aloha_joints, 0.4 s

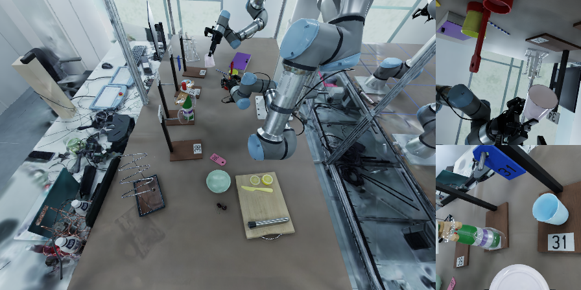R joints 49 -80 106 -26 119 86, 499 -235 270, 33 68 -66, 6 -71 -70, 62. L joints -19 -118 -114 13 85 337, 368 -16 263, 32 -95 -4, 93 32 -20, 39. Camera 403 1107 996, 1 -59 -80, -100 -4 2
[-0.336, -2.067, -1.998, 0.219, 1.479, 5.874, 0.45, 0.863, -1.393, 1.844, -0.453, 2.077, 1.504, 0.71]

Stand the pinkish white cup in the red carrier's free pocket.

[-0.336, -2.067, -1.998, 0.219, 1.479, 5.874, 0.46, 0.683, -1.304, 1.827, -0.203, 2.065, 1.795, 0.24]
